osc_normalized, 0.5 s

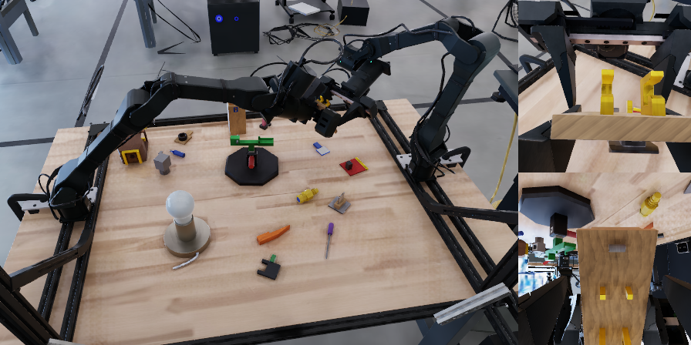R 123 -215 166, -44 76 -49, -87 -50 0, 78. L 109 -192 180, 42 -76 -50, -87 -49 2, 60. Camera -659 95 726, 72 -11 -69, -15 -99 0

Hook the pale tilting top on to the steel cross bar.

[0.031, -0.148, 0.064, -0.004, -0.017, 0.003, -0.97, 0.002, 0.007, 0.011, -0.004, 0.025, 0.013, 0.52]
